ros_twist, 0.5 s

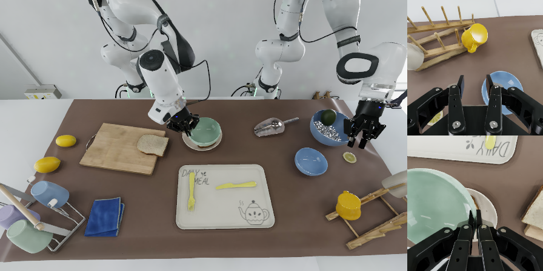R 511 -76 170, -1 23 -97, 7 -97 -24, 6. L 601 551 201, 61 -14 -78, -13 -99 8, 40. Camera 981 -35 795, -59 3 -81, 3 100 1

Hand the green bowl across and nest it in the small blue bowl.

right_twist: {linear: {x: 0.003, y: -0.003, z: 0.000}, angular: {x: 0.00, y: 0.00, z: -0.01}}
right_gripper: {position: 0.000}
left_twist: {linear: {x: -0.066, y: -0.332, z: 0.030}, angular: {x: -0.08, y: 0.46, z: 0.07}}
left_gripper: {position: 0.040}
